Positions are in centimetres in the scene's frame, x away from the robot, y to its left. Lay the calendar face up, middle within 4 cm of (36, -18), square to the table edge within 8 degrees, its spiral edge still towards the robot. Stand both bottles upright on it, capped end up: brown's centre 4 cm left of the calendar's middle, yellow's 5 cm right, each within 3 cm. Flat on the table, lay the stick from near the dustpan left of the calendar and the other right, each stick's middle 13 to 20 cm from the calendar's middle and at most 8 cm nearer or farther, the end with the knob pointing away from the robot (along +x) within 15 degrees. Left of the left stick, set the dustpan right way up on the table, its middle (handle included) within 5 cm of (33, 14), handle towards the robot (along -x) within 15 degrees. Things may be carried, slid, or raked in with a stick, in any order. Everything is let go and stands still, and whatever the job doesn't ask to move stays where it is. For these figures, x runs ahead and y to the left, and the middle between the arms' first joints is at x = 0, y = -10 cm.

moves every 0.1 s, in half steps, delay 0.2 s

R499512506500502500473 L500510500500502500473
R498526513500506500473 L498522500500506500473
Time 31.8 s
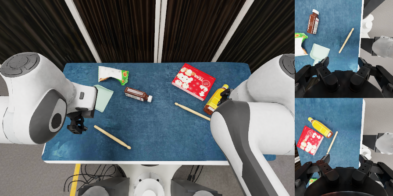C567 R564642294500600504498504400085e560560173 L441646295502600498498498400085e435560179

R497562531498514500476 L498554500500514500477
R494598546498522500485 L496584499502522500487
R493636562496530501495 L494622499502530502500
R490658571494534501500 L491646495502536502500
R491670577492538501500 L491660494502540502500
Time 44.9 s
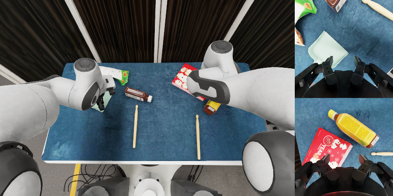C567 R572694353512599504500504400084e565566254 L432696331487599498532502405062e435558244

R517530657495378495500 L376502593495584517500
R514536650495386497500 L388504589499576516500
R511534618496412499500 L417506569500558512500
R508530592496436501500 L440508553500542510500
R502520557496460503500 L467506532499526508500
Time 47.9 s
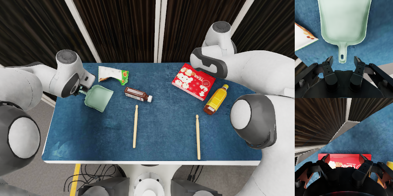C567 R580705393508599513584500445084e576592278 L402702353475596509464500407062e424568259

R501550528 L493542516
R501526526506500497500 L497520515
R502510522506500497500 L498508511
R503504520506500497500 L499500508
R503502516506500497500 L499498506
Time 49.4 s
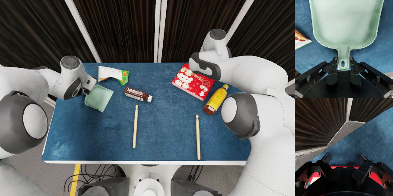C567 R581718398508599514584501445084e576603284 L400713355476597509464500407029e422574267

hold
hold
L500488500
L500474500
L500442500
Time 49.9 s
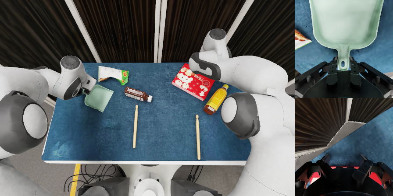C567 R582718398508599514583501445084e576603284 L400713355476597509464500407029e422574266

L502410498
L501400494
L502404486
L502430477494502499490
L503456471493502497490
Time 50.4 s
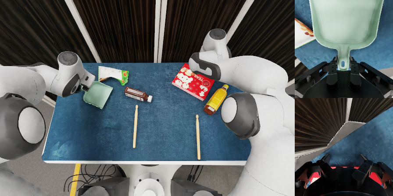C567 R582718398508599514583501445084e576603284 L400703359475596512465503406029e423571264

L505476469491502497490
L506486466491502495490
L507486468491502495490
L507484470491502497490
L504482475494502499490
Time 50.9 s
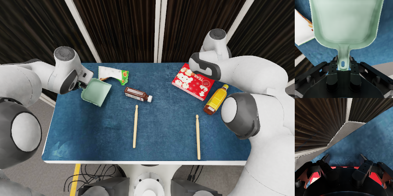C567 R582718398508599514583501445084e576603284 L400700359475596512465502406029e423569261

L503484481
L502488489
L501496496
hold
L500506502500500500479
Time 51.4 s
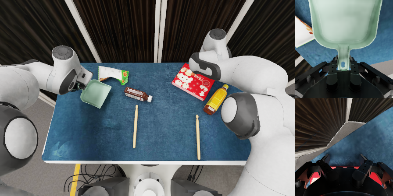C567 R582718398508599514583501445084e576603284 L400697355476597509464500407022e424567258

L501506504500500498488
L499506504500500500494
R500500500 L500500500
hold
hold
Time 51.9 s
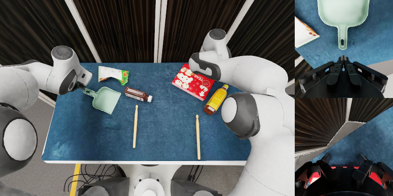C567 R582718398508599514583501445084e576603284 L401697355476597509464500407001e424567257

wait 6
L511500496500500500540
L525502494500498500540
L541502489500498500540
L552502485500496500540
L556504482502496502538
